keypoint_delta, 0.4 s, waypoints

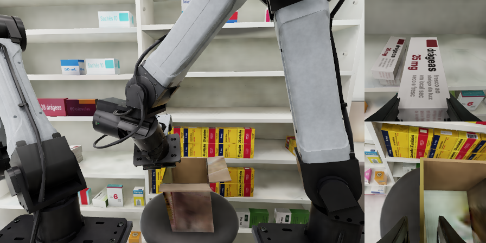R -46 228 492, 13 71 70, 99 -13 -6, 27. L -401 265 619, 10 28 96, 100 -3 -9, 37. Camera 368, 0 24 97, 100 1 0

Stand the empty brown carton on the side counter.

R502529500506499501490502502 L446532591506486501515485505
